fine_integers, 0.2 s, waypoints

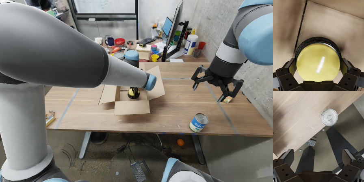R 326 -247 304, -4 2 -100, -67 -75 1, 85. L 574 59 42, -1 1 -100, -94 -34 0, 76. Camera 21 19 637, 69 2 -72, 2 -100 -1
32583,-24723,30362,-29321,11189,707,8495,57382,5887,4228,-25725,17975,138,7555

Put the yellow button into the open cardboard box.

32579,-24722,30357,-29321,11188,709,8495,57382,5888,3823,-25744,17988,116,3530
